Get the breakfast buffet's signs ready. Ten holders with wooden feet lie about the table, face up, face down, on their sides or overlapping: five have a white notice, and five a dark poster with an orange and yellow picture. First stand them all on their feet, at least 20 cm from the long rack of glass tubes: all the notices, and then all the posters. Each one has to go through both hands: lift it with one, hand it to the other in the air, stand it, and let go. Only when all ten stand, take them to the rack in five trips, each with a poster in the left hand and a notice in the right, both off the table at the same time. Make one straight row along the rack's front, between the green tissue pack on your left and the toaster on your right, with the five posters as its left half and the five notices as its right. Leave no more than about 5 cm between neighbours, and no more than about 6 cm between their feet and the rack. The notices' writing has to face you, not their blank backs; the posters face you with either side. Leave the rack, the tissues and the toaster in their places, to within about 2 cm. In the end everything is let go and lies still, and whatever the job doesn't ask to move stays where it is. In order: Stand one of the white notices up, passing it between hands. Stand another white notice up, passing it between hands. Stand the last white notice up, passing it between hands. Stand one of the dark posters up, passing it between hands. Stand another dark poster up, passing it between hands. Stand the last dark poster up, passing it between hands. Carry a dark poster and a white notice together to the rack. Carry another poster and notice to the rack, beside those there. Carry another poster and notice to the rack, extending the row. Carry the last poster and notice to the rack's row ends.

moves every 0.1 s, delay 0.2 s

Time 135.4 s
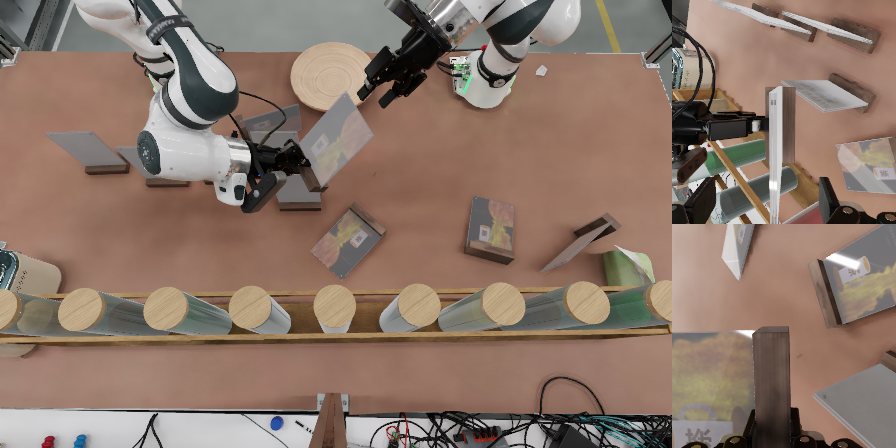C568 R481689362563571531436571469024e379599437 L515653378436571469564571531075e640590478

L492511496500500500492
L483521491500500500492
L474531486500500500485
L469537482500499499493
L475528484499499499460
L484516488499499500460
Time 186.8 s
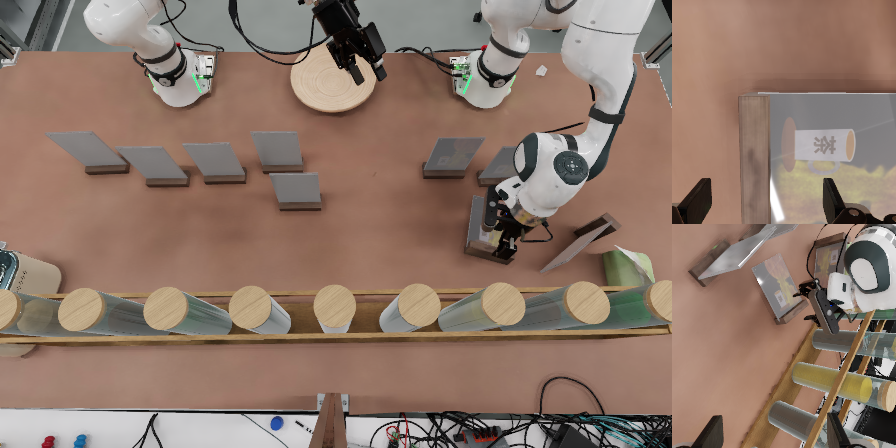C568 R519653390551571451551429451074e379591466 L611747332497599488528512595081e623603426

L499508487500500500460
L499504489500500501460
L500503494500500500460
L500503499500500500460
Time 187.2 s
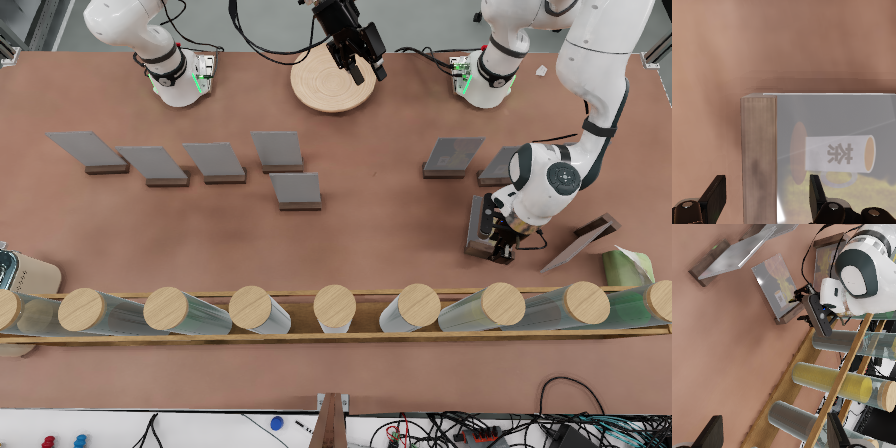C568 R519653390551571451551429451074e379591466 L611751329497599488528513595055e622607422

L500503502501500500464
L500502503501500500477
L500502503501500500477
L500501503501500500477
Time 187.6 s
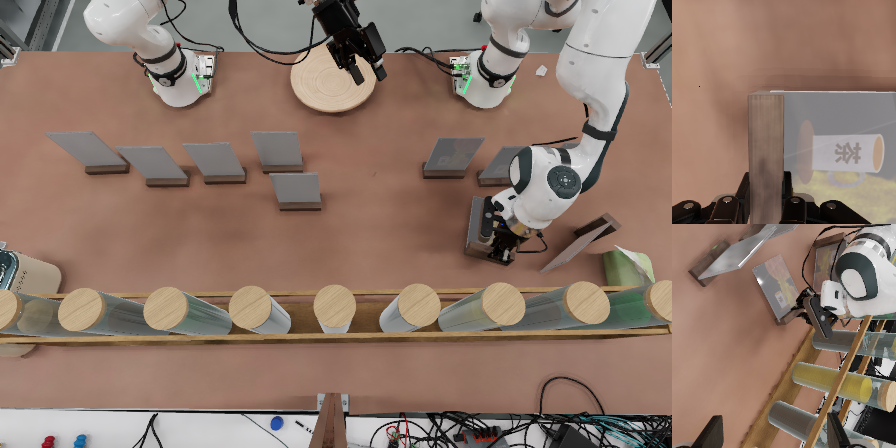C568 R519653390551571451551429451074e379591466 L611752327497599488528513595024e622608420

L500502503
L500501503
L500501503
L500501503
L499487504502499500490
L498472504503498501490
L498470504502498501490
L495456502503494501490
L493445502504491502490
